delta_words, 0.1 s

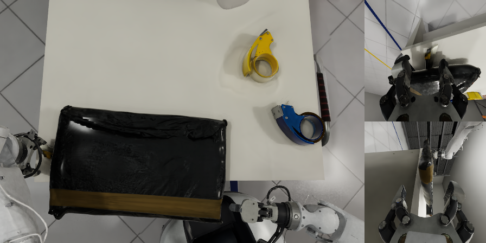R 212 837 -95, -99 -1 11, 1 -100 2, 101. L -332 811 51, 2 100 1, 28 -1 96, 67. Camera 864, 7 98 18, 100 -7 0

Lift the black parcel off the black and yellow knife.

R left 1 down 6 near 4 tipaway 1 ccw 1 tipright 1 close 1 L right 1 down 4 tipnear 1 ccw 1 tipright 1 close 1
